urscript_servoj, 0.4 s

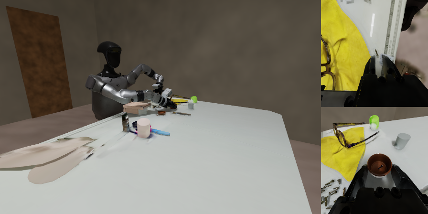R joints -81 12 49 48 44 30 14, 303 241 18, 23 85 -47, 97 -26 -1, 49. L joints -37 121 -97 27 -61 -62 -69, 95 354 12, 8 -40 -91, -98 -20 1, 15. Camera 817 -668 317, -54 80 -28, 83 56 0
servoj([-1.4168, 0.2161, 0.8590, 0.8429, 0.7667, 0.5182, 0.2515]) # right
rq_move(103) # right
servoj([-0.6451, 2.1188, -1.6869, 0.4747, -1.0592, -1.0892, -1.1981]) # left
rq_move(209) # left

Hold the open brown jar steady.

servoj([-1.4108, 0.2202, 0.8608, 0.8367, 0.7659, 0.5219, 0.2447]) # right
rq_move(125) # right
servoj([-0.6452, 2.1176, -1.6869, 0.4764, -1.0611, -1.0899, -1.2007]) # left
